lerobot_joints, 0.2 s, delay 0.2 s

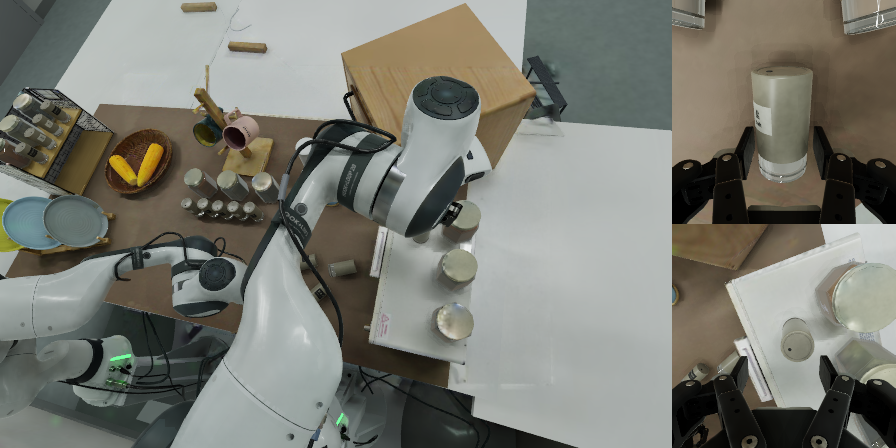R joints 27 -3 -50 -100 -1 97 -2, 504 -580 314, 1 2 -100, -35 -94 -2, 68. L joints -57 26 -9 -102 4 128 -12, 300 -204 20, -1 2 -100, -81 -59 -1, 51. Camera 246 -572 936, 31 23 -92, 20 -96 -17
{"right_j1.pos": 27.5, "right_j2.pos": -2.7, "right_j3.pos": -50.5, "right_j4.pos": -99.5, "right_j5.pos": -0.7, "right_j6.pos": 96.9, "right_j7.pos": -1.7, "right_grip.pos": 77, "left_j1.pos": -57.0, "left_j2.pos": 26.3, "left_j3.pos": -9.2, "left_j4.pos": -101.6, "left_j5.pos": 3.5, "left_j6.pos": 127.6, "left_j7.pos": -11.8, "left_grip.pos": 58}

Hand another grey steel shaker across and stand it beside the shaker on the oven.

{"right_j1.pos": 28.3, "right_j2.pos": -2.0, "right_j3.pos": -50.1, "right_j4.pos": -96.4, "right_j5.pos": 13.8, "right_j6.pos": 87.0, "right_j7.pos": 3.1, "right_grip.pos": 77, "left_j1.pos": -56.8, "left_j2.pos": 24.8, "left_j3.pos": -9.4, "left_j4.pos": -100.5, "left_j5.pos": 3.0, "left_j6.pos": 126.2, "left_j7.pos": -11.6, "left_grip.pos": 0}
